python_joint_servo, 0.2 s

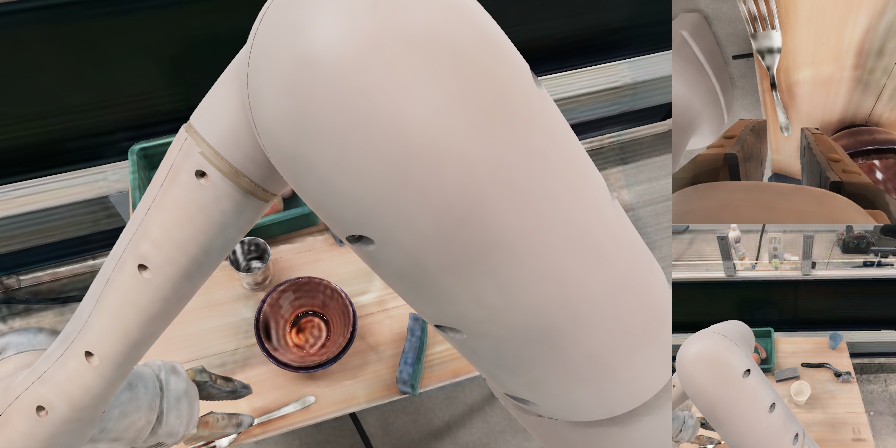R joints 48 46 49 94 -30 88 -157, 355 245 79, -4 -50 -87, 100 -7 -1, 27. Camera 188 164 736, 53 -18 -83, -32 -95 0
arm.servo_j([0.832, 0.798, 0.859, 1.648, -0.524, 1.544, -2.739])
arm.gripper.move(0.027)

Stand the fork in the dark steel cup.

arm.servo_j([0.882, 0.809, 0.845, 1.648, -0.532, 1.558, -2.743])
arm.gripper.move(0.028)
